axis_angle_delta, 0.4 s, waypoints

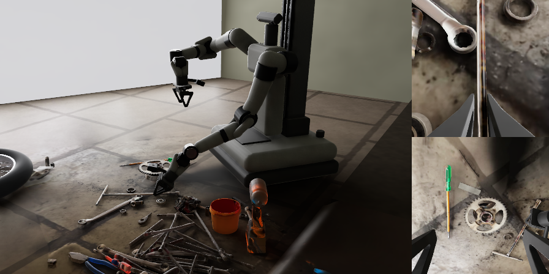R 348 -174 354, -3 3 -100, 3 100 2, 89. L 559 48 15, 60 -22 -77, -33 -94 1, 13. Camera 962 1672 887, -35 -87 -34, -93 37 0

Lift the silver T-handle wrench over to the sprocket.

right position: 0.7 0.1 -0.7; rotation: 0.23 0.26 -0.94 4.6; gripper: 8.5
left position: 0.0 0.0 0.6; rotation: 0.40 -0.88 -0.26 0.7; gripper: 0.0
